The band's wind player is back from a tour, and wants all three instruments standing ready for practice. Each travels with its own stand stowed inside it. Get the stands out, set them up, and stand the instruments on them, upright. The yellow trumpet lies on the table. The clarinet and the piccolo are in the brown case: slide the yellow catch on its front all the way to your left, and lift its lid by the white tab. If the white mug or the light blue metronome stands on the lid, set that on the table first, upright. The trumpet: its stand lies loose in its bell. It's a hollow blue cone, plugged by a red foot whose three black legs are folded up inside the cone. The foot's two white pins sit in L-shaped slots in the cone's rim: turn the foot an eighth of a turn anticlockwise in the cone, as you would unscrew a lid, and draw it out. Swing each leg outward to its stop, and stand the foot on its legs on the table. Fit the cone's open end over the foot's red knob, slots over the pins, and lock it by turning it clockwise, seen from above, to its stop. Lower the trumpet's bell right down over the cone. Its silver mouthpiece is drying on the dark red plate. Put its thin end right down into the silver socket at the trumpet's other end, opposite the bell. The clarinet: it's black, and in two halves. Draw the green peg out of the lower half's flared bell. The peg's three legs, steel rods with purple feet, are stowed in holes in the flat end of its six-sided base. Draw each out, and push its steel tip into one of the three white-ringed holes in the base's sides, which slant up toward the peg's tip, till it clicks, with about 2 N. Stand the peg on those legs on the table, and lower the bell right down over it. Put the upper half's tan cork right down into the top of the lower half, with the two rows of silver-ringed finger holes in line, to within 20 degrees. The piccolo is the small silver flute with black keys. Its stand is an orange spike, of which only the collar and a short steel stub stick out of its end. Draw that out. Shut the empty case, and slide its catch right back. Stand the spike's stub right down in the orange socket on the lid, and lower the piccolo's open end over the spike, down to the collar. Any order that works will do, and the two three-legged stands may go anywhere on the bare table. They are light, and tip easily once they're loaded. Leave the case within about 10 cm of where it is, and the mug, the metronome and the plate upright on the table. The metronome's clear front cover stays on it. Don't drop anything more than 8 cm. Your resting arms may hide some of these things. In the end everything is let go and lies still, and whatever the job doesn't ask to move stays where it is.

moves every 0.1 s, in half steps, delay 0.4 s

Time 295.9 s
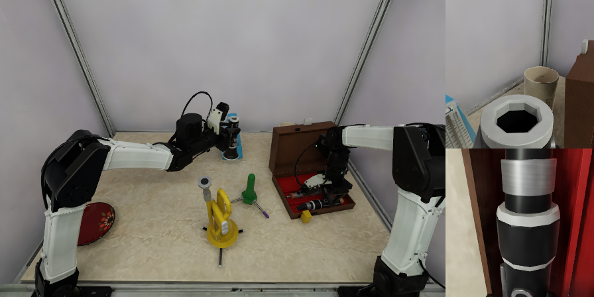C540 R590654362502597475485525596034 L511599401575511565566499425034

R501518511 L531424413511522491500
R501518511 L532426410509524492500
R499518508 L526432416509522492500
R500518506 L523438419509520492500
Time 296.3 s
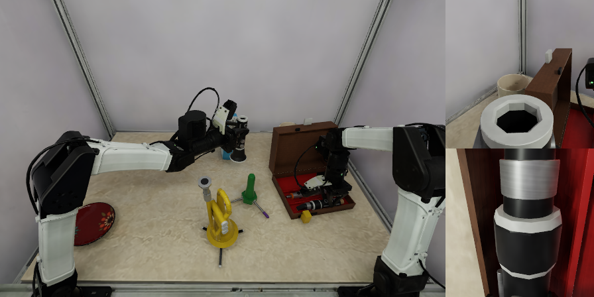C540 R590654361502597475485525596034 L517591391581509558558499419034

R500518506 L521438425509520492500
R502518507 L512448445509514492500
R500518506502500501486 L509460454509512492500
R500518506502500501486 L506470464509510492500
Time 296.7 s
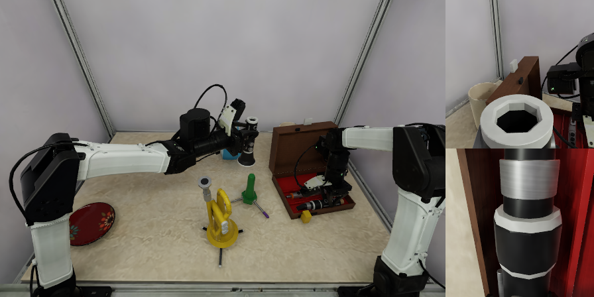C540 R590654361502597475485525596034 L523585379587508549549499413034

R499518508502498501489 L501486473509506491500
R499518508502498501490 L499498477509506491500
R499518508502500501490 L496506482509504491500
R499518508 L496498486512504489500
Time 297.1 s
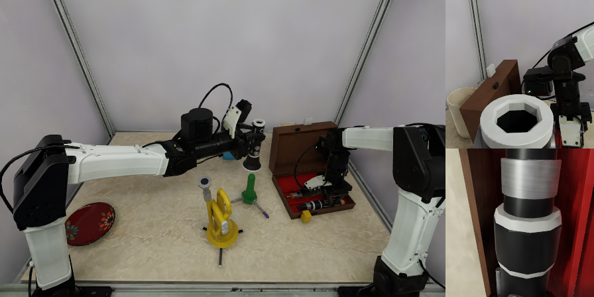C540 R590654361502597475485525596031 L525583372590509543544498410034

R499518508 L497486489513502487500
R499518508 L499484491513502487500
R499518508 L499488491512502489500
R499518508 L501496492509502491500
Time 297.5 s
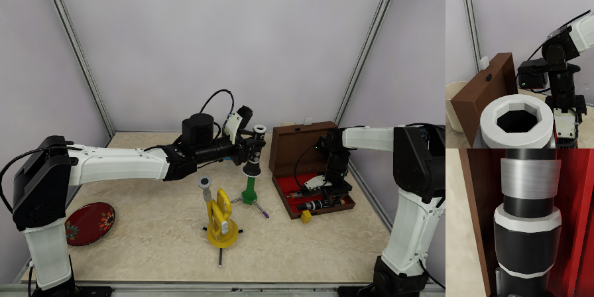C540 R590654361502597475485525596031 L525588370590511542542498409034

R497518508 L501502492509502491500
R497518508 L501502492509502491500
R497518508 L503500492509502491500
R499518508 L502498494509502492500
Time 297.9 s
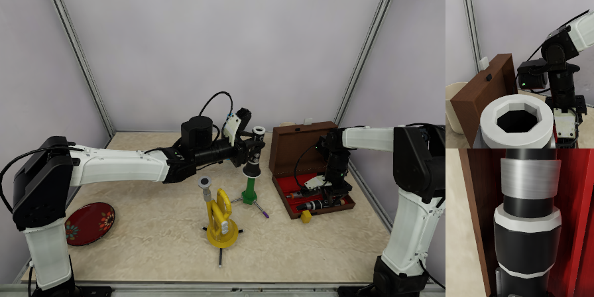C540 R590654361502597475485525596031 L525588370590509542542498409034

R499518508 L502496494509502492500
R499518508 L502498494508502494500
R499518508 L504498495508502494500
R499518508 L504500495508502494500
